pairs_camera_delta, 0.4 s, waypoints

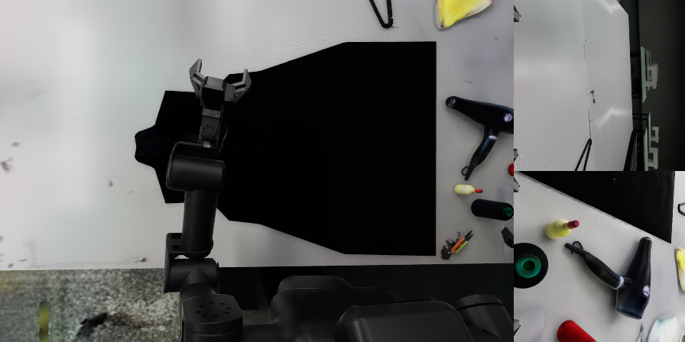R 794 155 892, -18 -70 69, 98 -17 9, 107. L -82 -274 736, 14 -95 29, 98 18 11, 107. Camera 968, 9 0 -100

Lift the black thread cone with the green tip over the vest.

R: position x=+6 y=+5 z=+4 rotation rx=-0.1 ry=-0.1 rz=+0.5
